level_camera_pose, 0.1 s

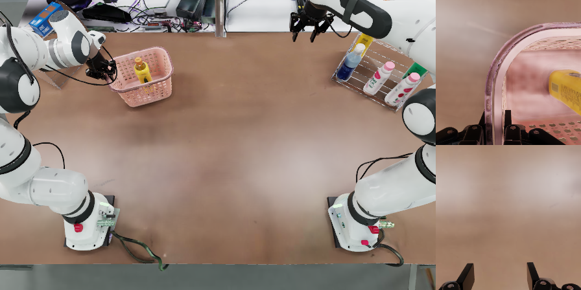R 297 751 762, -6 100 -2, 100 6 2, 59. L -489 1008 789, 12 99 3, 94 -12 31, 19. Camera 1164, -1 91 42, 100 1 0
R574688440494600498600506502059 L378752447512599503594488531019

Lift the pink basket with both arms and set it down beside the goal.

R556695439492600498600508501060 L388752443512599503596488527000
